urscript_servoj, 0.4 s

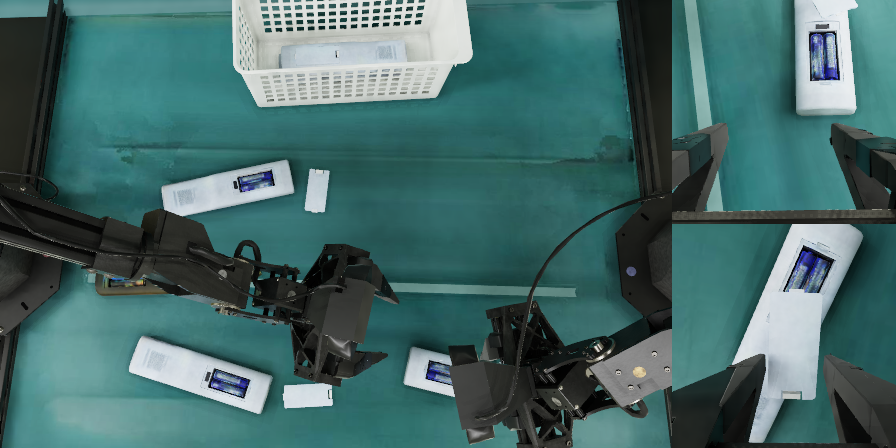R joints 33 -6 41 -14 40 31, -147 -176 77, -1 30 -95, 98 19 5, 27. L joints -10 17 26 -4 -6 8, -92 -51 85, -14 -78 -61, -98 21 -6, 55. Camera -164 3 809, 26 0 -96, 1 -100 0
servoj([0.5785, -0.0994, 0.7170, -0.2499, 0.7061, 0.5344]) # right
rq_move(133) # right
servoj([-0.1725, 0.2911, 0.4617, -0.0636, -0.1050, 0.1324]) # left
rq_move(6) # left

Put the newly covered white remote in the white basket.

servoj([0.5745, -0.0498, 0.6859, -0.3103, 0.6812, 0.7970]) # right
rq_move(161) # right
servoj([-0.2159, 0.4043, 0.3990, -0.0168, -0.2145, 0.0498]) # left
rq_move(0) # left
